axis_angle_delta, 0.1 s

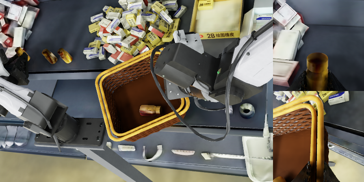R 116 30 73, 47 62 -63, 40 -79 -47, 13. L 234 553 35, 99 -2 -13, -1 -100 3, 24. Camera -255 -194 699, 44 40 -81, 17 -92 -36

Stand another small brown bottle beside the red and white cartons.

right position: 0.0 0.0 0.0; gripper: 0.0
left position: 0.1 0.2 -0.7; rotation: 0.99 -0.15 0.00 1.0; gripper: 0.0
